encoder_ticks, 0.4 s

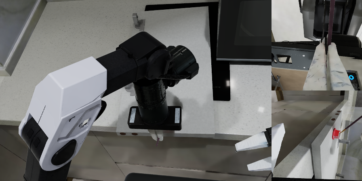R joints 17 125 -40 -8 69 -156, 233 -88 57, -20 92 -35, 9 37 93, 100. L joints -40 124 -104 75 -9 -42, 243 105 126, -14 -1 -99, 4 -100 0, 4. Camera -13 12 696, 54 24 -81, 14 -97 -19
2244,3471,1595,1957,2836,271,100,1587,3461,860,2906,1944,1567,4

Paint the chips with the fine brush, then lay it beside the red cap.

2244,3471,1595,1957,2836,271,101,1584,3454,883,2888,1943,1564,0
